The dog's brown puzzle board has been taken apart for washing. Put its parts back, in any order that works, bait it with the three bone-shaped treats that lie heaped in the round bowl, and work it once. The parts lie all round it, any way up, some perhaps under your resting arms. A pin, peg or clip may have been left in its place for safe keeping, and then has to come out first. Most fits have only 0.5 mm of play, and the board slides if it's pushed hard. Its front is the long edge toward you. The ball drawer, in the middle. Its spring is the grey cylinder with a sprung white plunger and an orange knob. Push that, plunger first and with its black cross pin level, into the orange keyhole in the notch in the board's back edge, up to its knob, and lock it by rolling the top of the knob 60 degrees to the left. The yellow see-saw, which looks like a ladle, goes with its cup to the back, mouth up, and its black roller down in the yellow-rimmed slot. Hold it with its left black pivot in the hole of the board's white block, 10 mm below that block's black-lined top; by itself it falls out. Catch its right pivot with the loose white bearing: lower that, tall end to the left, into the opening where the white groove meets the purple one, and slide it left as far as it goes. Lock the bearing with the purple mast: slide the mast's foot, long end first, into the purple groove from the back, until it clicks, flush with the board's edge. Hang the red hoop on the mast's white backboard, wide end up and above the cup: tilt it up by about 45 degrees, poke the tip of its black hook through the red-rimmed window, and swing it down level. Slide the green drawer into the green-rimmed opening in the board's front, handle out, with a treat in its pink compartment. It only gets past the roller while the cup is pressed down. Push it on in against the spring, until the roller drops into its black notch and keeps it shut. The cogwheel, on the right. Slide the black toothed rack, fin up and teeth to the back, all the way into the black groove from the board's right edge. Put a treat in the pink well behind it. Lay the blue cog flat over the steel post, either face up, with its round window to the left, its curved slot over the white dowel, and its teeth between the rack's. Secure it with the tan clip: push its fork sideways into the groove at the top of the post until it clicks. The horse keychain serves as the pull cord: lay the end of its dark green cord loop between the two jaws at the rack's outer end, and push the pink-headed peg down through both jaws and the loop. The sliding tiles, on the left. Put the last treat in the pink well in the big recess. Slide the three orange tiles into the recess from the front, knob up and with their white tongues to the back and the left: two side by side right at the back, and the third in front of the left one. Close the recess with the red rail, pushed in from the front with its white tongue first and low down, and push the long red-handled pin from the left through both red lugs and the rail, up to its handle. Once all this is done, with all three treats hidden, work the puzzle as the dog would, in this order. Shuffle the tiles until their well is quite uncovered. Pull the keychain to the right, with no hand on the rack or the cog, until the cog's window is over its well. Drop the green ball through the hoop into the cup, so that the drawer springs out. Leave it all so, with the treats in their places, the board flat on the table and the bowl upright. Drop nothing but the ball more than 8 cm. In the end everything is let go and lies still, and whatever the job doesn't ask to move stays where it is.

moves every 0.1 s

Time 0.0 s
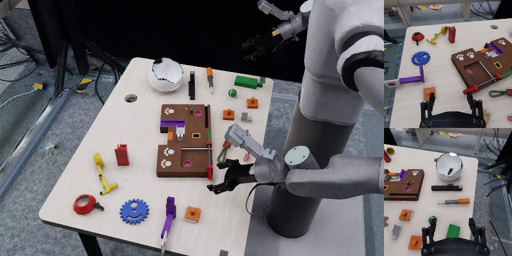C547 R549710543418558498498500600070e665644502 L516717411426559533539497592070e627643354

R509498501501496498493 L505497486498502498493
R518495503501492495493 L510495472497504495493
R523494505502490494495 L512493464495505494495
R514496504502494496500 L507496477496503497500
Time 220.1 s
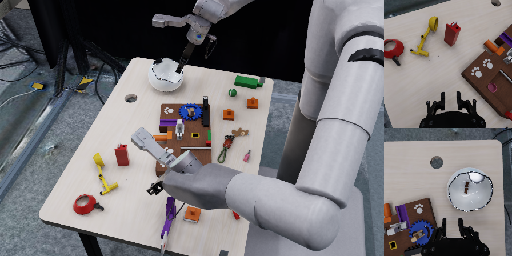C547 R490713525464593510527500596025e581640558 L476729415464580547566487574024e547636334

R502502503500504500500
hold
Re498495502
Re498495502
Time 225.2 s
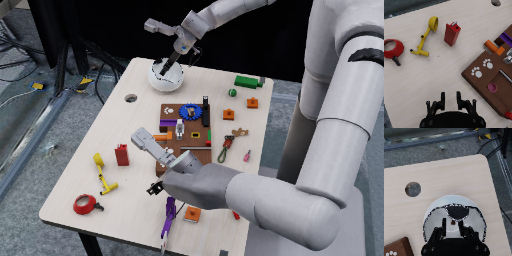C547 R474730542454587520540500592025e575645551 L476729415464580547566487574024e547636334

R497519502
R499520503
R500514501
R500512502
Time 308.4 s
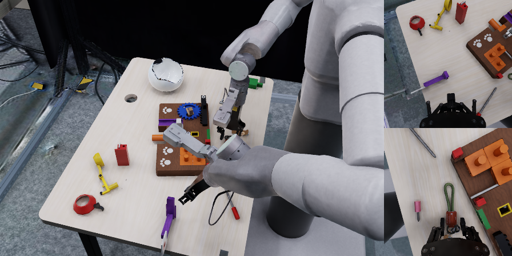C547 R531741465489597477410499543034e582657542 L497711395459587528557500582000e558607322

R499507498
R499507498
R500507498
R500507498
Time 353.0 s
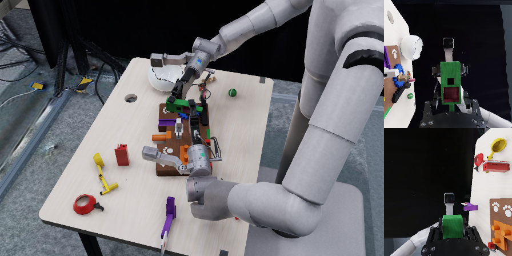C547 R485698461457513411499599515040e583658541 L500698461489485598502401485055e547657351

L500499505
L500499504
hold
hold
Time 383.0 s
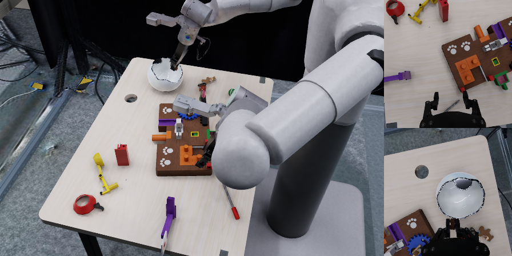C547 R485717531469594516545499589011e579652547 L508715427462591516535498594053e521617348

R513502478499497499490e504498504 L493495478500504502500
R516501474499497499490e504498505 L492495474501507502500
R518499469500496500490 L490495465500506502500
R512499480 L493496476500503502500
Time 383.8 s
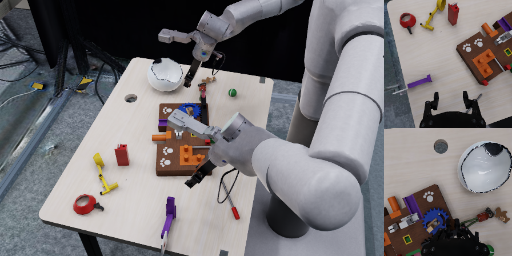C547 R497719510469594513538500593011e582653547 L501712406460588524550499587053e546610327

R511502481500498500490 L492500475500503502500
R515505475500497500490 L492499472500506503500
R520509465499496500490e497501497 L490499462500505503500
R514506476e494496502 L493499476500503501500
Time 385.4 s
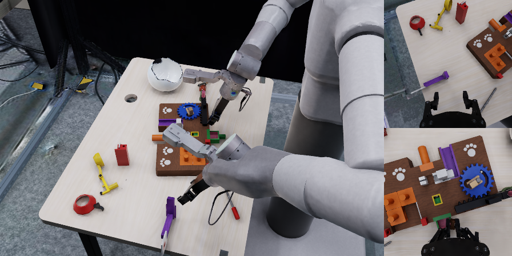C547 R516731476467594509526500596011e575656539 L497711395459587528557500582053e559608322

R504503490
R503503491
R504503493
R504503494e491494501
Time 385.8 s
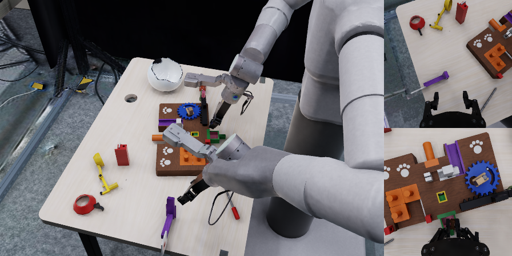C547 R518732473467594509525500597011e574657537 L497711395459587528557500582053e559608322

R504503495e489492502
R499500496500499501490
R500500496
R502501496
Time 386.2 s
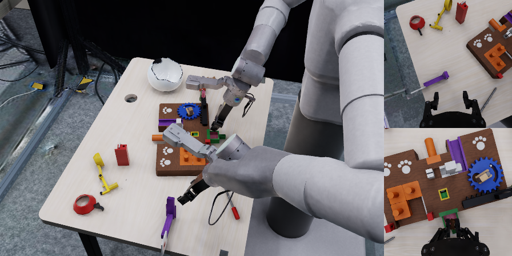C547 R519733471467594509524500597011e572655537 L497711395459587528557500582053e559608322

R501501497e494496500
R501501498e494495501
R498499500
hold
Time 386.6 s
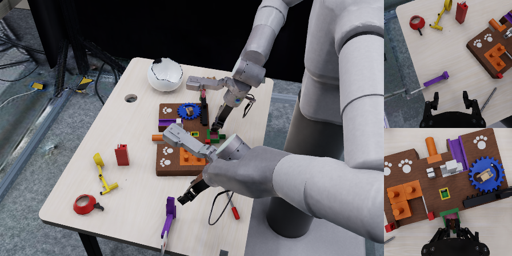C547 R519733471467594509524500597011e570654537 L497711395459587528557500582053e559608322

hold
hold
R500504499
R500508500
R500509500
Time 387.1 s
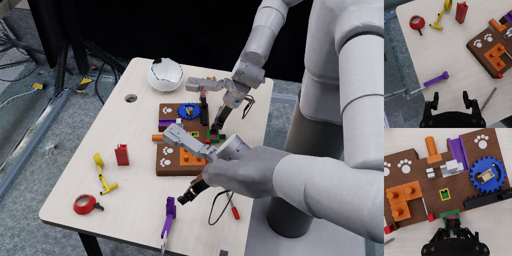C547 R518734471467594508524500597011e570654537 L497711395459587528557500582053e559608322

R501507500e493495500
R501506499e491493500
R497504500
R497504500
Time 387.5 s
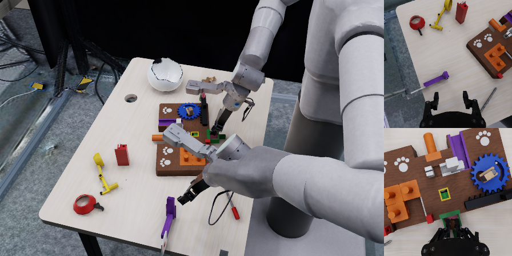C547 R518737471467594508525500597011e568653536 L497711395459587528557500582053e559608322

R499503500
R500503500
R501504499e492494500
R501503499e492494500
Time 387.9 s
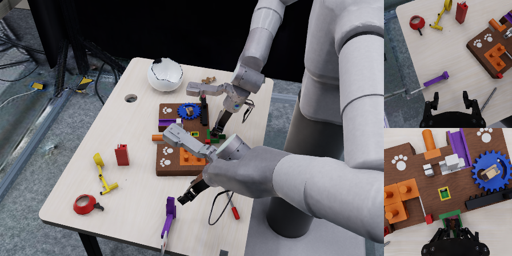C547 R519739471467594508525500597011e567652536 L497711395459587528557500582053e559608322

R498500500
R498499500
hold
R500500500500499500514
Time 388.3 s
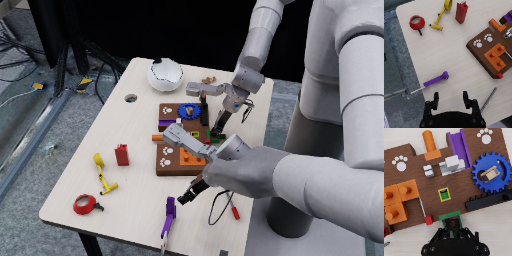C547 R519739471467594508524500597011e566651536 L497711395459587528557500582053e559608322

R500500500500499500507
R500500500500500500505
hold
hold
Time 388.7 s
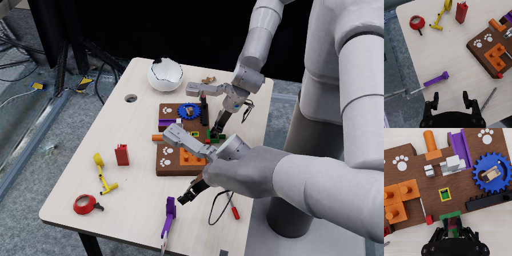C547 R519739471467594508524500597018e566651536 L497711395459587528557500582053e557608323

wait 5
R500491500 L491500512501496504496
R500482500 L482500524502492507500
R498476500 L481501532502492507500
R498485501 L490502521501496504500
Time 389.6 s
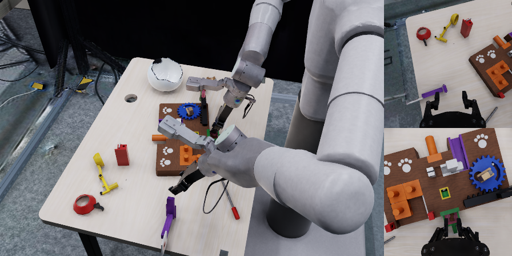C547 R519733471467594508524500597018e565649538 L490711403449582525548503588050e546610327

R500486511500498501500e493482515 L489503520501495504495
R504483521500496501500e496475525 L481504523502491506495
R501477529501496503500 L479504532503492507500
R501485520501498502500 L489504521501496504500e480516516
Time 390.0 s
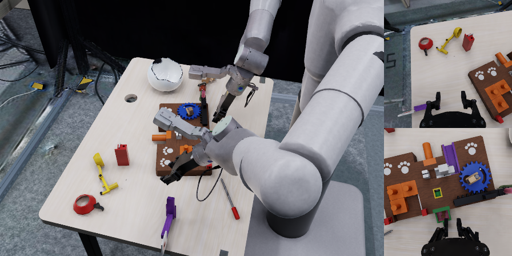C547 R520727476466594507521501598018e565643545 L484712411440577522538504592045e535613334

R503489520501498502500 L489506520501495504495e482519518
R505487525500496502500e508477525 L483508523502492506495
R506485533500496502500e512471530 L480509531502492507500
R502488525501497502500 L488507521501495505500
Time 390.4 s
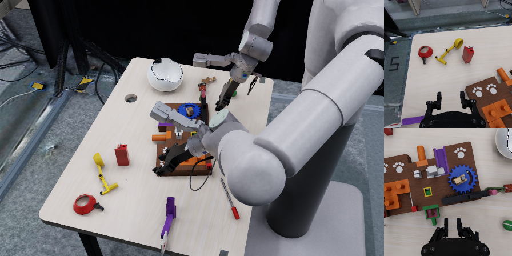C547 R522722486463593505516501599018e569635555 L477715421431571517528505596041e525623346

R503489524501497502500 L488509521502495505500
R506488526501496502500 L483512523502492506500
R507487534501497502500 L480514530502491507500
R504491524 L488510521501495504500
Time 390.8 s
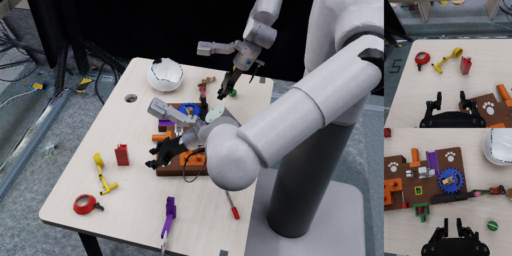C547 R525718496461592503511501599018e577628563 L470719430424564511518504598041e519631358

R504492525501498502500 L488511519501495504500e497522524
R506491528500495503500 L482514521502492506500e498528531
R508491535501496502500 L482518527503491507500
R506494527 L489512518501495505500
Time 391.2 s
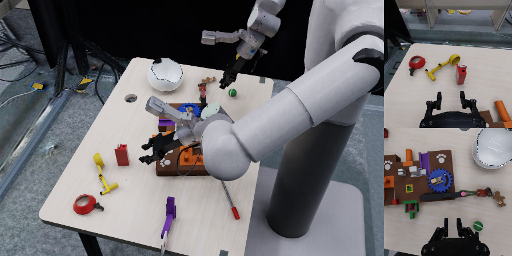C547 R527715506458591502506501600018e587621569 L464724438418557505508503600041e518641371

R505494525501498501500 L488513518501495504500
R506494528500496502500 L483516521502492506500
R508494537501496503500 L482519526502491507500
R506496527 L489513518501494504500
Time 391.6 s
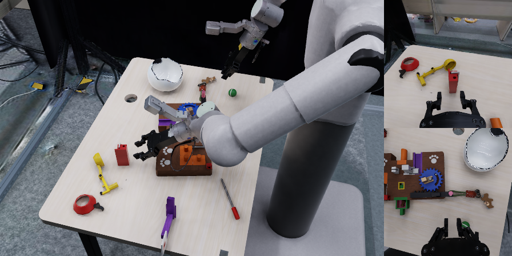C547 R529713516455589499500501600018e598614573 L458730446414551498498501600041e520648384

R507498528501498501500 L496505507
R507497530500496502500
R509498537501498502500
R506499527
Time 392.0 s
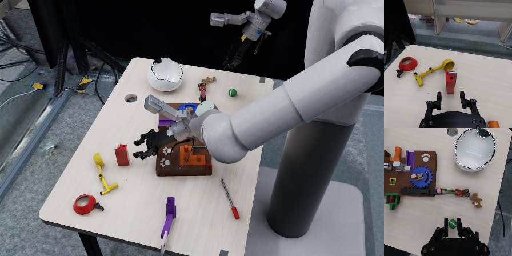C547 R531712526452588497496501600018e609608574 L457730447413550497497500600041e520650387

R505500521501499500500
R504500518500497501500
R505500520
R505501517501499500500
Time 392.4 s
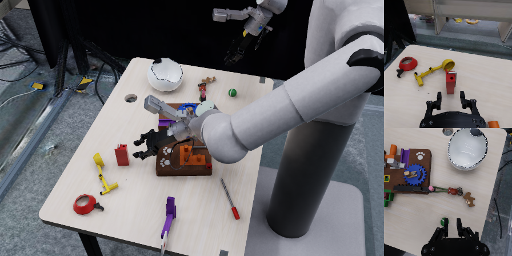C547 R533712532452587495493501600018e615606574 L457730447414550497497500600041e520650387

R503500513
R502500511501499501500
R502500509
R503501507
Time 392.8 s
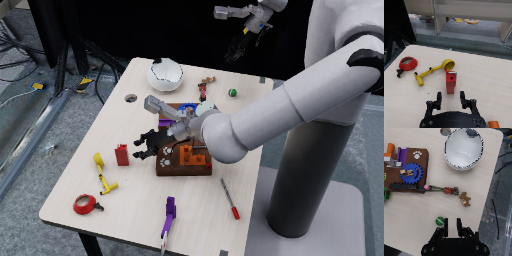C547 R534711536451587496491500600018e618604574 L457730447414550497497500600041e520650387

R503501506
R502500506
R502500506500499500500
R502500505
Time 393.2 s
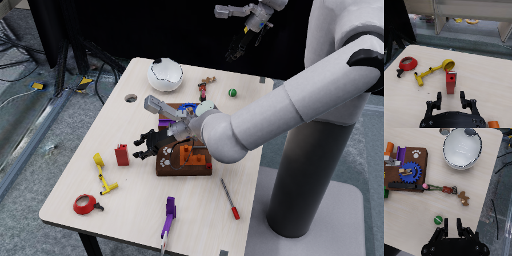C547 R534711538451587495490500600018e619604574 L457730447414550497497500600041e520650387

R501500504
R501500502
hold
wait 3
L493506500
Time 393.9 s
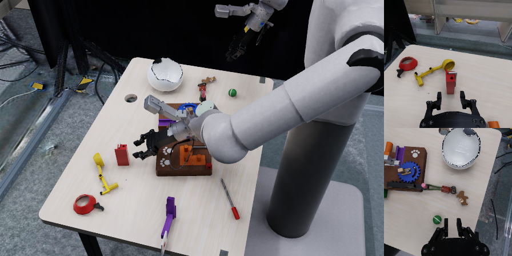C547 R534711538451587495490500600018e619604574 L456731447414550497497500600041e520650387

L488511500
L488512500
L491510501
L495506501
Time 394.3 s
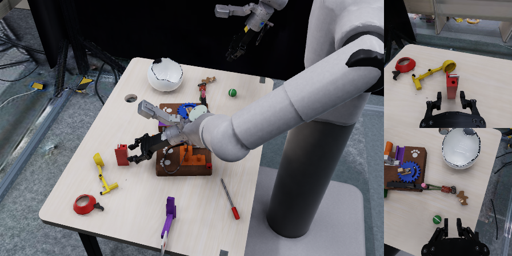C547 R534711538451587495490500600018e619604574 L452735446414550497496500600041e522652389

L496504501
L496505502
L495505502
L496505502
